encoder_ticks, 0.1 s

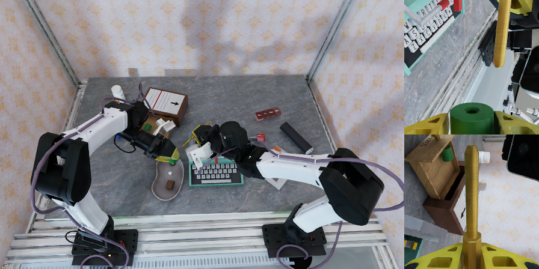R joints 45 83 39 24 0 -90, 303 6 183, 65 68 -34, 24 25 94, 9. L joints -15 97 68 -68 61 14, 219 81 171, -32 -81 -49, -27 -42 87, 27. Camera -161 14 866, 56 -3 -83, -4 -100 1
2562,2991,2494,2321,2046,1020,9,1878,3147,2823,1277,2738,2202,27

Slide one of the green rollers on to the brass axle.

2562,2991,2494,2321,2046,1020,0,1873,3137,2844,1302,2750,2197,17
